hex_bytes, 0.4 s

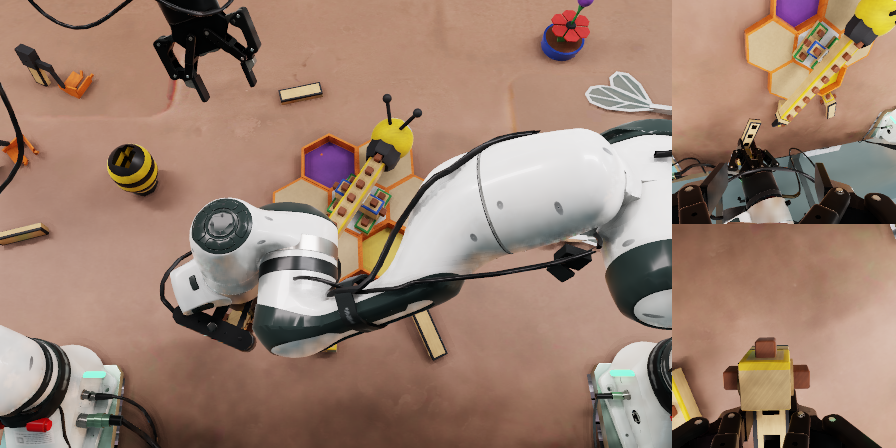R -165 920 198, -9 99 -6, -93 -7 37, 32. L -169 682 474, 31 77 -56, 95 -30 12, 76. Camera 1042, -1 93 36, 100 2 0

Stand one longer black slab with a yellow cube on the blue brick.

66D86864575B87EA40FFF800800800800800800223
